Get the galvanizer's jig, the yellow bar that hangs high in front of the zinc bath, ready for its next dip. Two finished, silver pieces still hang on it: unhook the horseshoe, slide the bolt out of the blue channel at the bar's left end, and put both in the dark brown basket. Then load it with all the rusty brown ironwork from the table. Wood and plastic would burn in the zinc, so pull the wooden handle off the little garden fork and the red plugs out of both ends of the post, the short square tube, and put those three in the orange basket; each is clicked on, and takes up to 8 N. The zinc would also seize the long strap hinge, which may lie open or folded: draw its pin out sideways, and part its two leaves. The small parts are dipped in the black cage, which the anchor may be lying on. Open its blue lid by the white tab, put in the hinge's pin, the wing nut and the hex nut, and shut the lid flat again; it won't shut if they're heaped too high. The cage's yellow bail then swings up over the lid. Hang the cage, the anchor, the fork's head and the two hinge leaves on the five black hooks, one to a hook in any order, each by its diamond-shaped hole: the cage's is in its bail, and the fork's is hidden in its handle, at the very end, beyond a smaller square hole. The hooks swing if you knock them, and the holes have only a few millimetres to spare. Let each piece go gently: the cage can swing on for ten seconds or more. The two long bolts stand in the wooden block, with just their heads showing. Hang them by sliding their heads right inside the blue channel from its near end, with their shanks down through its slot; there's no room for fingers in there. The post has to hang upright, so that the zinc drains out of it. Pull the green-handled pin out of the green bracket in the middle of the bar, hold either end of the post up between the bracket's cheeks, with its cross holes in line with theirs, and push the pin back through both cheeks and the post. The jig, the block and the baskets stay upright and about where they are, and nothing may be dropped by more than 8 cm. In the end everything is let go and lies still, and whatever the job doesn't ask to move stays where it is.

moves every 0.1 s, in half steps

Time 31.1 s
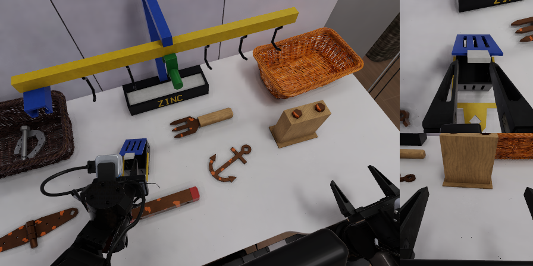C563 R587637292466507594594499535097 L460640302494546589600499508032

L501508526500500500500
L499486540
L498470551504500501500
L496470548
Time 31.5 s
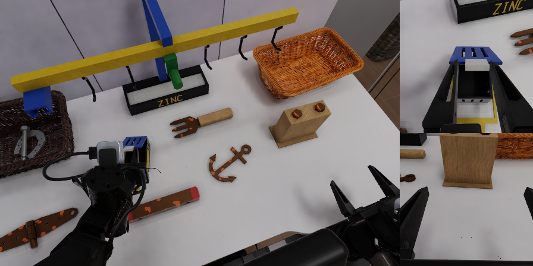C563 R587637292466507594594499535097 L460636309494544589600499507032

L497482540504500500500
L497494535
L498500532502500501500
L498504523
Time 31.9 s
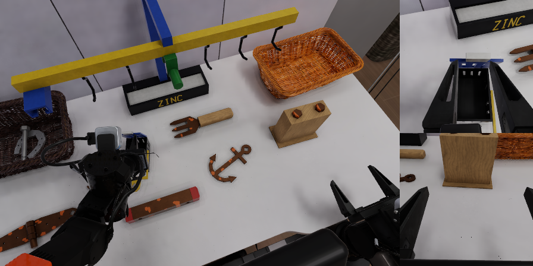C563 R587637292466507594594499535097 L459634315494542591600499508032

L499506519
L499504519
L499502519
L500504517
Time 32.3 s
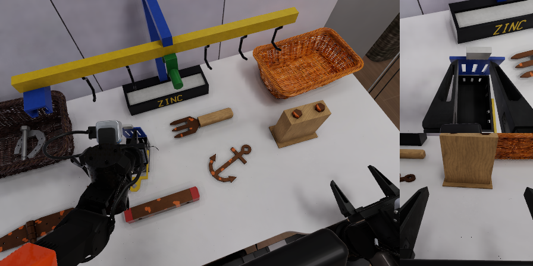C563 R587637292466507594594499535097 L459634318493542591600499508032

L500504517
L500504517
L499504513
L500504506
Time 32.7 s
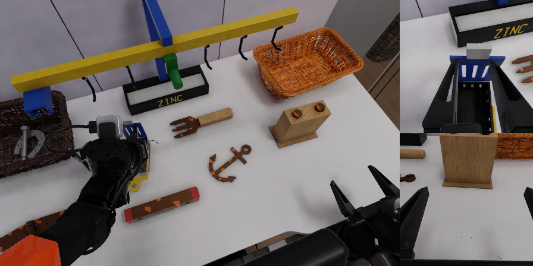C563 R587637292466507594594499535097 L459634321493542591600499508032

L501504503
hold
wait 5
L500490478
L500482455
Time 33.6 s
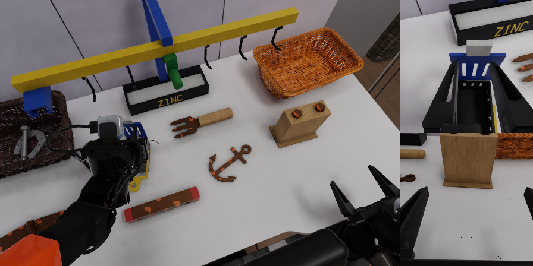C563 R587637292466507594594499535097 L458634319493543590600499508032

L489482446494496498500
L480486447490496494500
L456496438478492491500
L433506425468488490500
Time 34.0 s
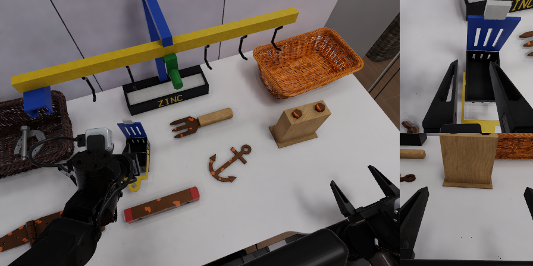C563 R587637292466507594594499535097 L453637308493556582599498511032

L417504416462484487500
L412498417462484487500
L409500415462484487500
L409504415462482487500
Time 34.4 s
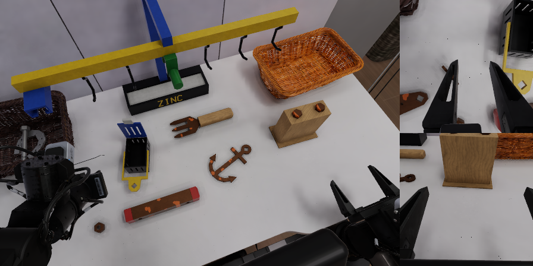C563 R587637292466507594594499535097 L438640291493579561598493520032

L409508413459482489500
L411512414459482489500
L410516416458482488500
L410518416456482487500
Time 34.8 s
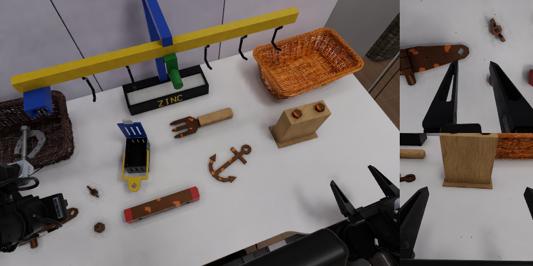C563 R587637292466507594594499535097 L424641276495592540595493529032

L410522416454482486500
L411526414454482486500
L425528428461482489500
L438530444467484491500
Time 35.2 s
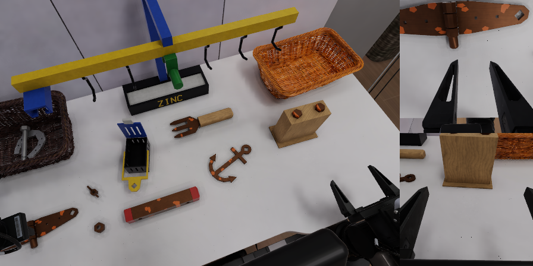C563 R587637292466507594594499535097 L409645260500599512592495540032

L462534470478492496500
L478540489487494499500
L492542499493498502500
L498542499495498502500
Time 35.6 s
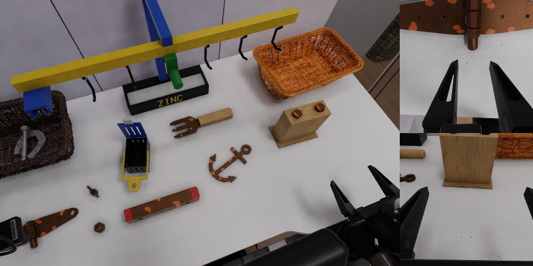C563 R587637292466507594594499535097 L403652257500600502590499544032

L500528500
L503512499
hold
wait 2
L504518501
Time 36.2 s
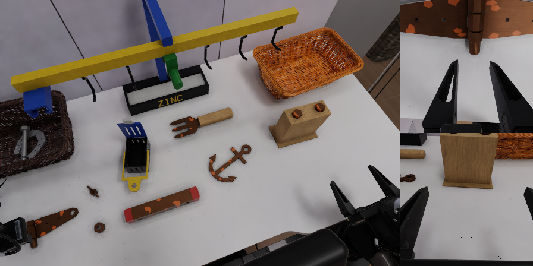C563 R587637292466507594594499535097 L403655257500600501590500545032

L506530502502502501500
L507530498
L505526498
L503522499
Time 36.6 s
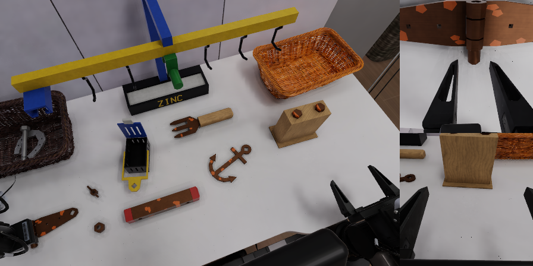C563 R587637292466507594594499535097 L404660257499600502590500544032

L503520499502500501500
L504518500
L504516500
L502516501
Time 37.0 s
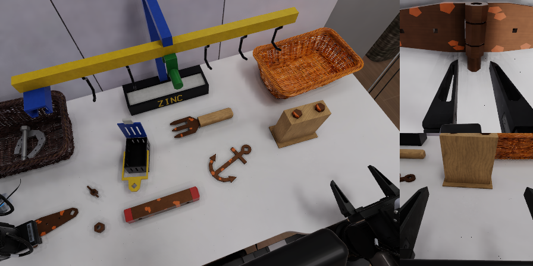C563 R587637292466507594594499535097 L404663256499600503590500544032

L502516501
L502512501
L502506501499500497469
L502502501501500498469
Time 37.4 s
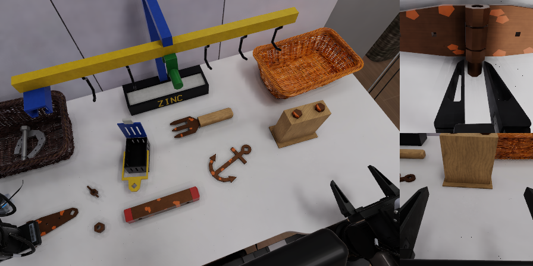C563 R587637292466507594594499535097 L404664257498600503590500544016

L502502501501500498482
L502502501500500500488
L502502501500500500488
L502502501500500500488
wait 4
L508502486
L515502473
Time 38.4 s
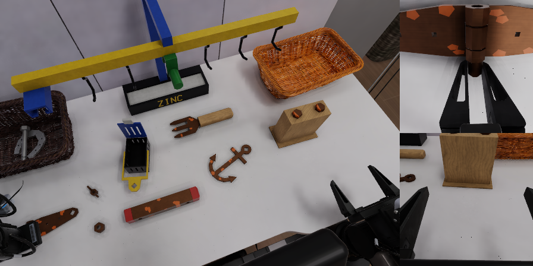C563 R587637292466507594594499535097 L404664256497600504590501544014

L518502464
L522502455
L516502463495498496490
L516502465495498496490
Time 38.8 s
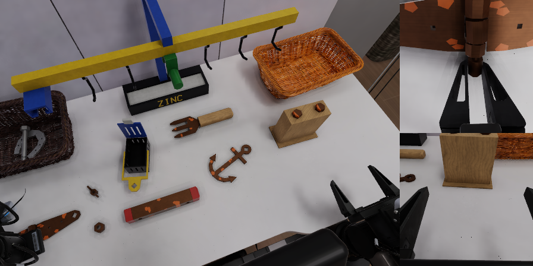C563 R587637292466507594594499535097 L406664253497600505590500543014

L500500500500500500490
L500500500500500500490
hold
hold
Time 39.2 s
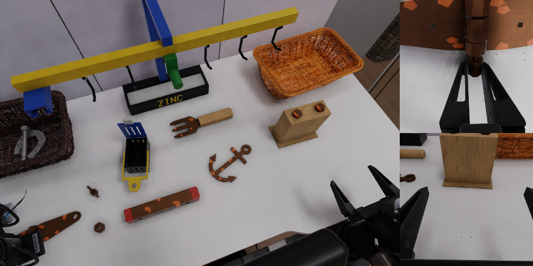C563 R587637292466507594594499535097 L407664252498600505590500543014

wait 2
L497498501498500499490
L497498501496500499490
L499500497494500498490
hold
L500500500494500498490
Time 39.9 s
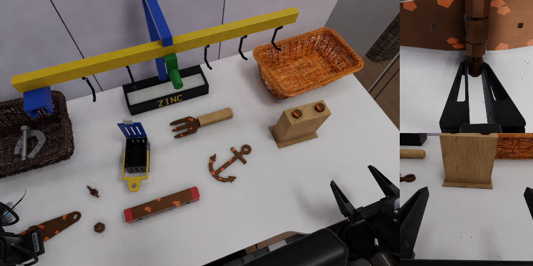C563 R587637292466507594594499535097 L407664252499600503590500543014

hold
hold
hold
hold
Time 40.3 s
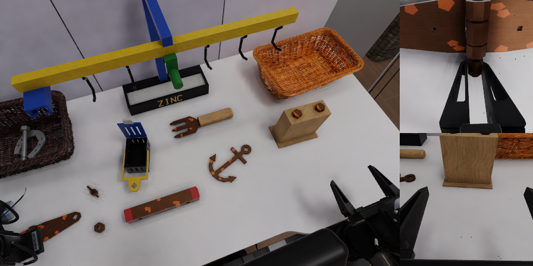C563 R587637292466507594594499535097 L407664253499600502590500543014

hold
hold
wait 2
L502498494
L506498490
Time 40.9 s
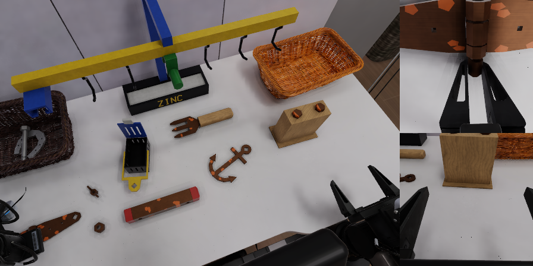C563 R587637292466507594594499535097 L407664252499600502590500543014

L508498486
L507498483
L507498483
L507498483
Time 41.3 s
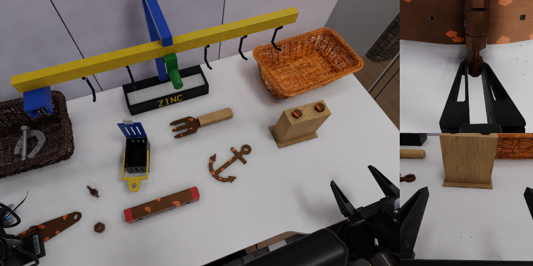C563 R587637292466507594594499535097 L408664250499600501591500542014

L504498489
L502498494
L500498496
hold
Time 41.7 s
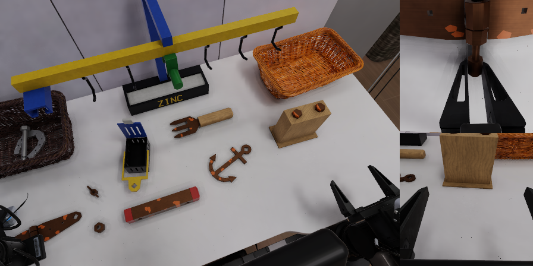C563 R587637292466507594594499535097 L408664250499600501591500542014

hold
hold
hold
hold
L504500491
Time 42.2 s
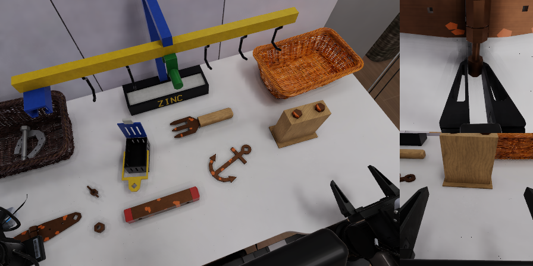C563 R587637292466507594594499535097 L408664249499600501590500543014

L510500480
L513498473
L512498475
L509498482
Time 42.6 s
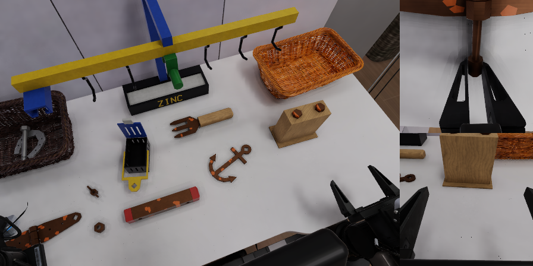C563 R587637292466507594594499535097 L410664245500600501590500543014

L505498491
L503498493
L504498491
L505498487
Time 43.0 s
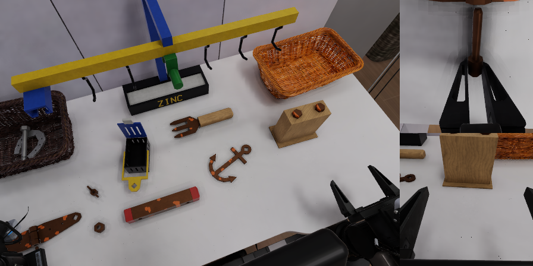C563 R587637292466507594594499535097 L411664243500600501590500543014

L505498487
L503498493
hold
hold
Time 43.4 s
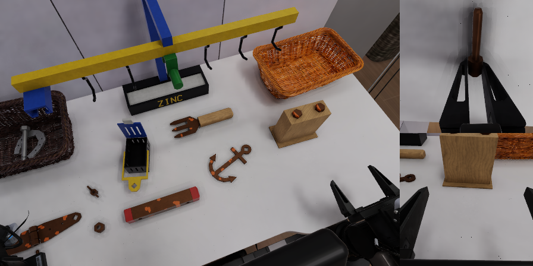C563 R587637292466507594594499535097 L412664241500600501590500543014

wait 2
L501472503
L500446504
L505440519507502505490
L514450531509504505490
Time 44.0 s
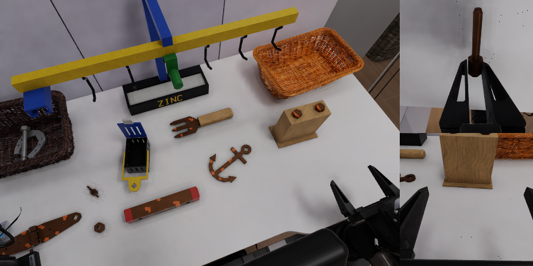C563 R587637292466507594594499535097 L414657242500600501590500543014

L535464552512508507490
L548474570516510508490
L565476587521514508490
L570476600522516509490
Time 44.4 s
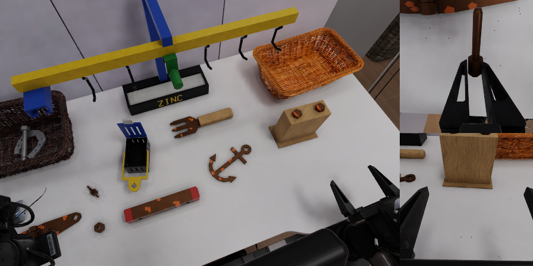C563 R587637292466507594594499535097 L423652254495599511591500541014

L576476607522518511490
L579478606522518511490
L582482605520518510490
L582482605521518508490
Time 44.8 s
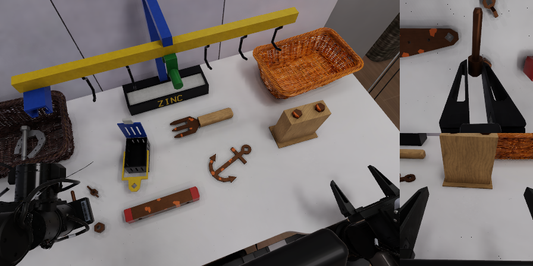C563 R587637292466507594594499535097 L434647271489596525594501535014

L583484605521518508490
L583484605520516510490
L584486604518514509490
L584488604518514509490
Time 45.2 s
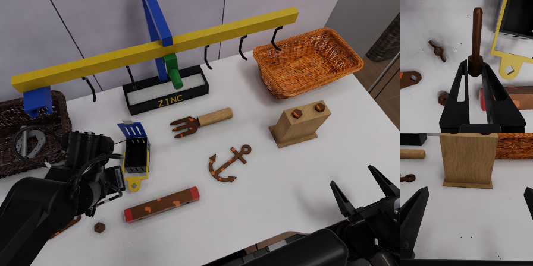C563 R587637292466507594594499535097 L449641293485590542596503526014

L572498590514512508490
L562506578511512504490
L538524551506508502490
L520536531
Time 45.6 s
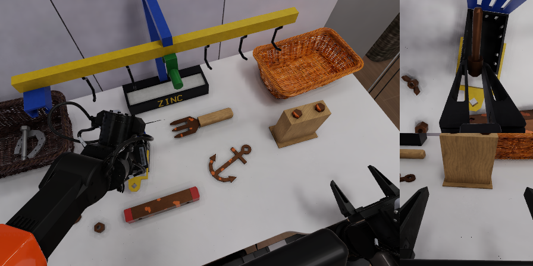C563 R587637292466507594594499535097 L458642306486586550598504521014

L507542516498504499490
L503544510
L502530505
L499516502
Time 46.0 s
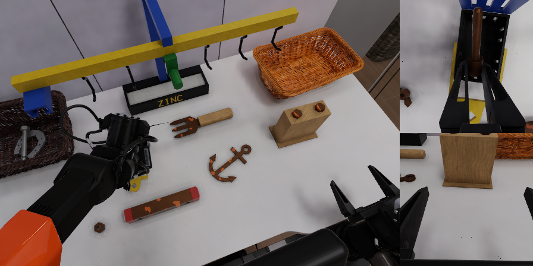C563 R587637292466507594594499535097 L459648308486586549598504520014

L502506501
hold
hold
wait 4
L501514503498502499490
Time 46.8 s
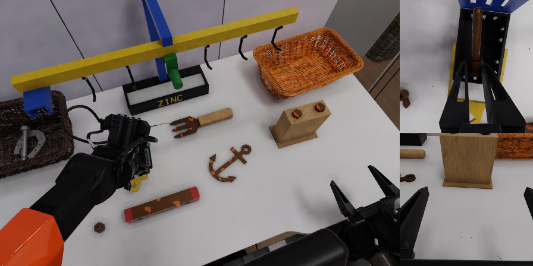C563 R587637292466507594594499535097 L459649308487586549598504519014

L503530503
L501526503496500499490
L500528500
L497524503
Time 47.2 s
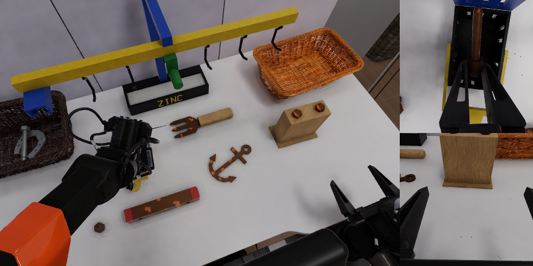C563 R587637292466507594594499535097 L460653309488587548598503518014

L497524503
L497520501
L497516501
L497516501
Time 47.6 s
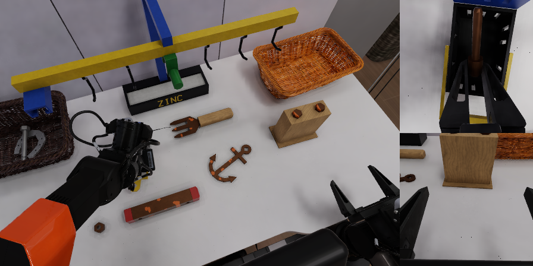C563 R587637292466507594594499535097 L459656309488587548598503519014

L497518501
L497518501
L497514501
L498508499500500500514
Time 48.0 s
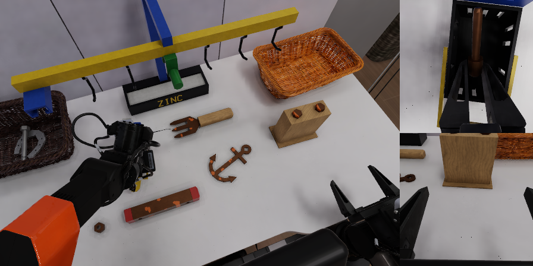C563 R587637292466507594594499535097 L459658309488587548598503519014

L500504500500500500507
hold
hold
hold
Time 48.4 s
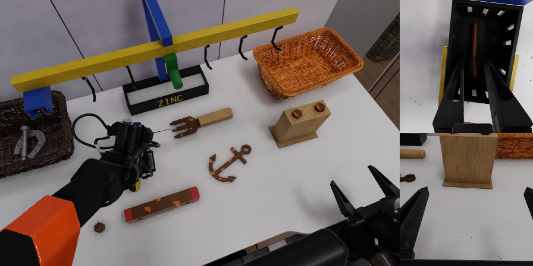C563 R587637292466507594594499535097 L459659309488587548598503519021

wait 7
L500476496
L500450494
L500442489501496498500
L499444485501490496500
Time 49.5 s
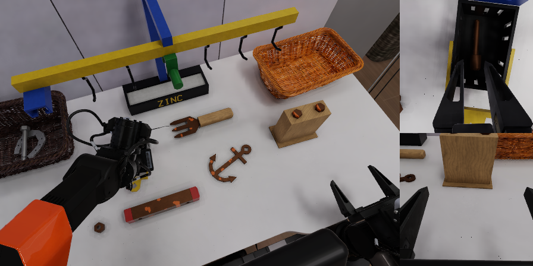C563 R587637292466507594594499535097 L459654308488588546598503520021

L495452468495478492505
L493454457491472490505
L484460453491470490508
L474468456491468490505
